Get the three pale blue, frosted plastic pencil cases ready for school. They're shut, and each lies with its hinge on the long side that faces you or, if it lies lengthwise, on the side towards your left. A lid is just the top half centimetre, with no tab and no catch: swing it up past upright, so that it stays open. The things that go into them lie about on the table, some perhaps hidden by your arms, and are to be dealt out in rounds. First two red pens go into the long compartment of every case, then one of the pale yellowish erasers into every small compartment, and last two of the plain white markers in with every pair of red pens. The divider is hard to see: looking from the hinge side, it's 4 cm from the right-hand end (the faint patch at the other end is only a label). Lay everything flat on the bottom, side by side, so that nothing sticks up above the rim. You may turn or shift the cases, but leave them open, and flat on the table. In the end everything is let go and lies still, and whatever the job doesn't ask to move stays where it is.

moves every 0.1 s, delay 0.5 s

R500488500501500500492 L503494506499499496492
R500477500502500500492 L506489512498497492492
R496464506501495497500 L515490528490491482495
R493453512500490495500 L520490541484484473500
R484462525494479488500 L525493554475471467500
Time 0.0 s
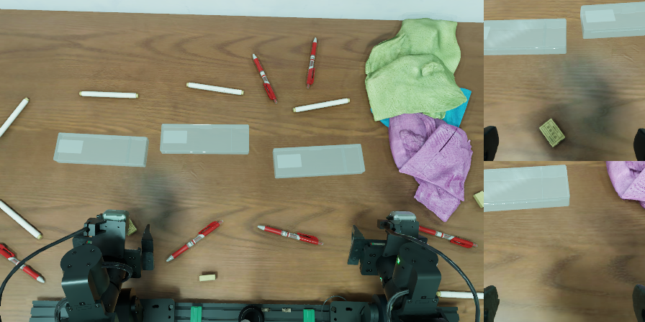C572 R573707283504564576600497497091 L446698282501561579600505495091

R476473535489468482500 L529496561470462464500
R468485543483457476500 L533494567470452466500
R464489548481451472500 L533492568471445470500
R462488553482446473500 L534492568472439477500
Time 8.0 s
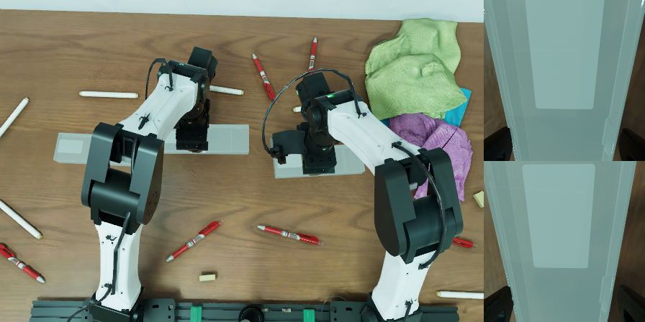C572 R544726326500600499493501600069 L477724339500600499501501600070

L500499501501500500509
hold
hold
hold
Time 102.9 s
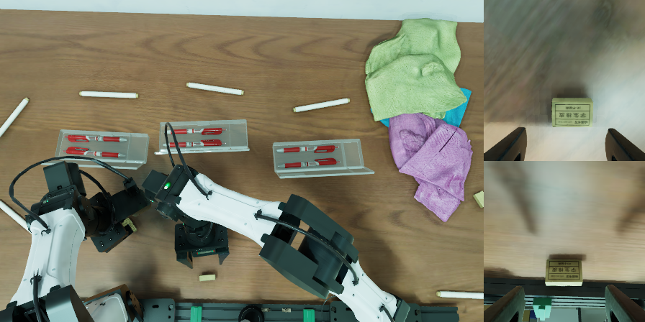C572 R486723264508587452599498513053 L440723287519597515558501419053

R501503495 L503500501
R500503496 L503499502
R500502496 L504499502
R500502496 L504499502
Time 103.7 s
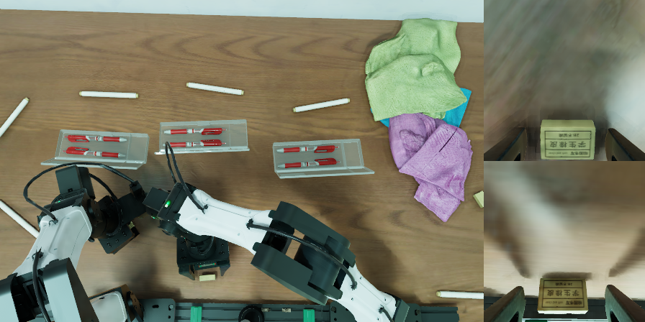C572 R487728260508587452599498513053 L441729287520597513559499419053

R500502498 L504499502
L504499502
L503499502
L503499502
L503499502
R500500501501500500460 L503499502501500498460
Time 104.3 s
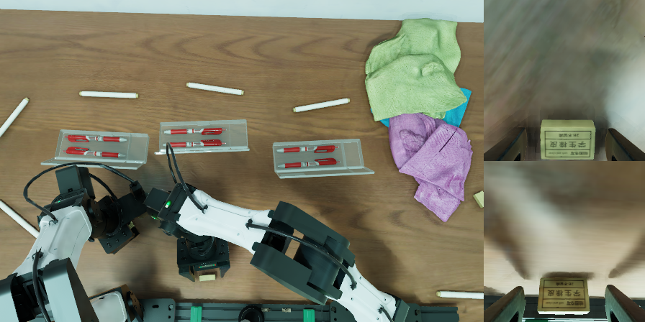C572 R487729259508586450599498513053 L441729287520597513559499419053

R500500500501499500460 L503499502501500498460
R500499500501499500468 L504499502501500498468
R500499501501499499468 L504499502501500499468
R500499501501499500468 L504499502501500499468
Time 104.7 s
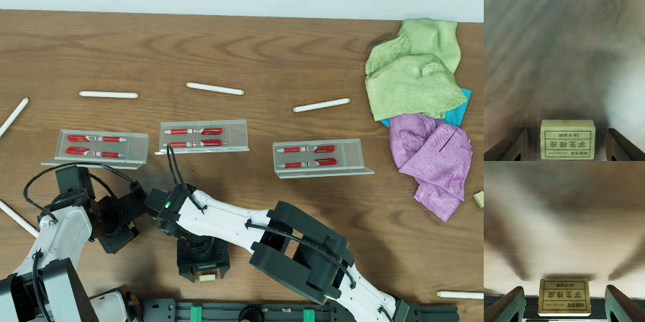C572 R487729259508586450599498512053 L441729287520597513559499419053

R494485504502499503490 L501488507503500499490
R489469506504499506490 L499476512506500500490
R491450515504497510490 L500456520507504501490
R492433525504496516490 L500439529509508502490
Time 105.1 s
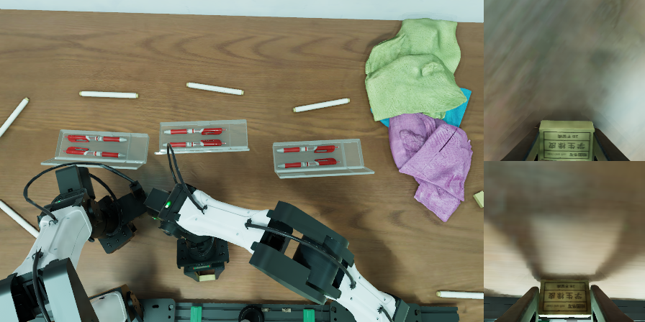C572 R486729259507586450599498512033 L441729287520597513559499419033

R496418543506489529490 L500432544508516502490
R500412558508483539490 L500431554506522501490
R506424573514475547490 L499443567506528501490
R509438580520468552490 L500456573507532501490
R514461580526462550490 L502474574507535501490
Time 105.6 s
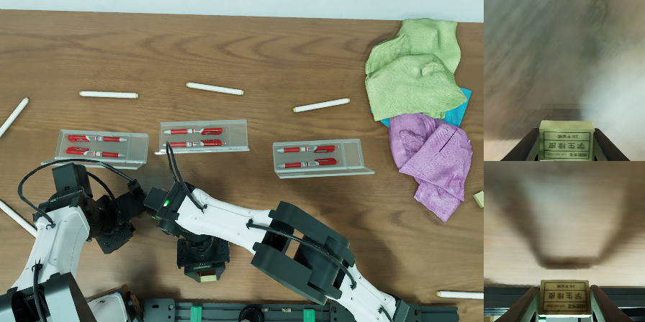C572 R488722259509585448599498513033 L441720288520597512558498419033

R516475578531459548490 L503485574507536500490
R515483579538456544490 L503498566506533499490
R514487580542456540490 L504505559506530499490
R514487580548455535490 L506520539504524498490
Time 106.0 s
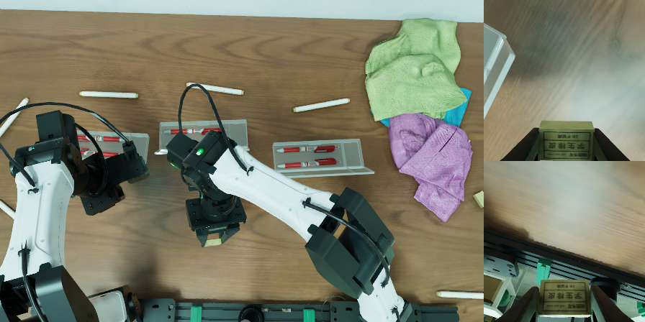C572 R491703281482587454591532525033 L440702306522597509538500408033

R514488580551455530490 L508532524503518498490
R513493573550458524490 L507537512502512498490
R511498565548462519490 L508537505501507498490
R507514542536470512490 L509527498499505497490
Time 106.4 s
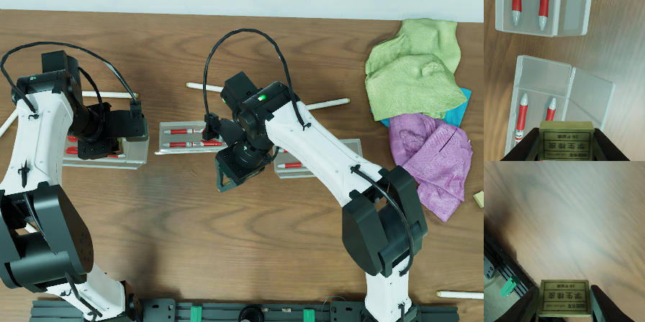C572 R498701310455585473557551564033 L439702328523597504508503400033

R505528523524477508490 L509517497498503497490
R502535507513485504490 L508508499499503497490
R502539498506490502490 L508506501500502498490
R502526497503494501490 L505506500500501498490
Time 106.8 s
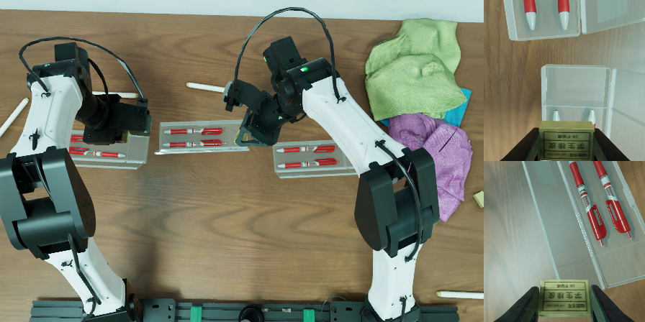C572 R503703333441580492522526594033 L439712335523597504495506400033

R501512499502496502490 L503506499499499498490
R500502501502497502490 L503505499
R500500502502498502490 L503504499
R498501500 L504504499
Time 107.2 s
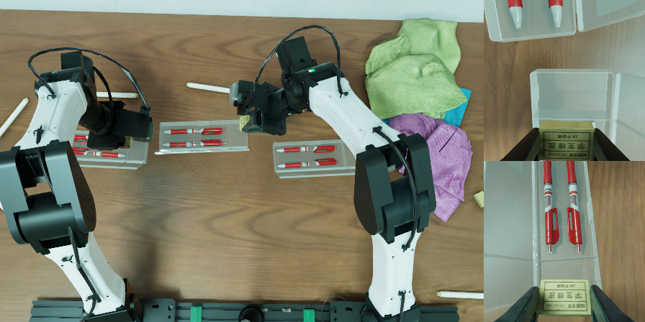C572 R505715342436577499501502600033 L439717334524597503494505400033

R497502498501498500490 L505504500
R497502497 L505504500
R498500498 L505504500
L505503500
